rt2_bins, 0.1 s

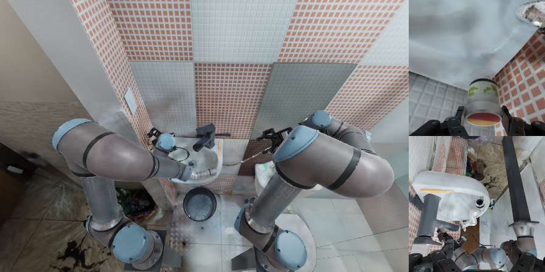R 458 -258 206, -16 88 -45, -98 -18 0, 80. L 598 314 81, 63 33 -70, -49 87 -2, 57. Camera -78 17 940, 63 2 -78, 3 -100 0

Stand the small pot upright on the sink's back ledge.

0 128 128 128 128 128 128 23 128 128 126 128 129 128 206
